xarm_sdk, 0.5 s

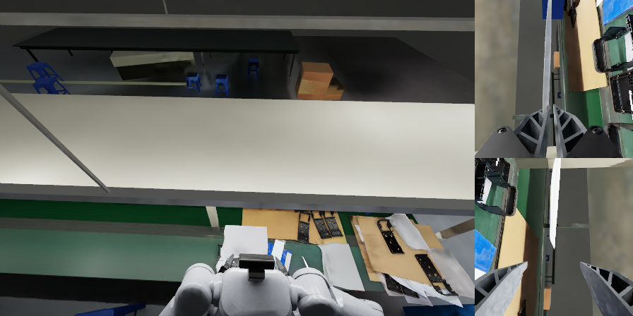R 180 -158 168, 91 40 -6, 6 2 100, 59. L 204 93 164, 91 -40 -5, -5 2 -100, 4. Camera -58 56 1340, 65 2 -76, 4 -100 0
right.set_servo_cartesian([180.1, -158.4, 168.2, 93.3, -0.3, 113.9])
right.set_gripper_position(605)
left.set_servo_cartesian([203.5, 93.1, 164.0, -93.1, 0.1, -113.9])
left.set_gripper_position(39)

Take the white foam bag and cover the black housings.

right.set_servo_cartesian([171.7, -226.7, 174.3, 93.9, 0.3, 114.0])
right.set_gripper_position(614)
left.set_servo_cartesian([128.5, 131.9, 116.4, -90.4, 0.2, -114.2])
left.set_gripper_position(0)
